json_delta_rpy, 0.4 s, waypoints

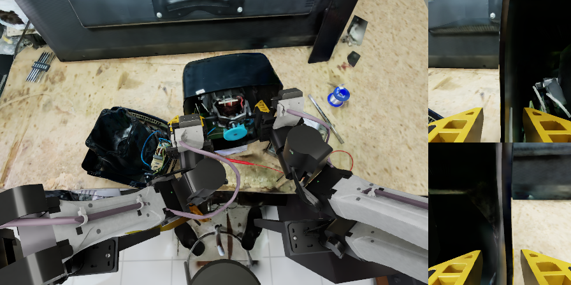R 321 -188 142, 97 10 -23, 11 -99 1, 30. L 294 18 143, 99 11 -8, 10 -99 -2, 31. Camera 75 -26 611, 32 -4 -95, -8 -100 1

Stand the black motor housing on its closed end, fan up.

{"right": {"position": {"x": 0.9, "y": 1.5, "z": 1.4}, "rotation": {"roll": -0.1, "pitch": 0.8, "yaw": 0.5}}, "left": {"position": {"x": 3.1, "y": -3.0, "z": -0.1}, "rotation": {"roll": -0.2, "pitch": 0.3, "yaw": -0.8}, "grip": 0.32}}
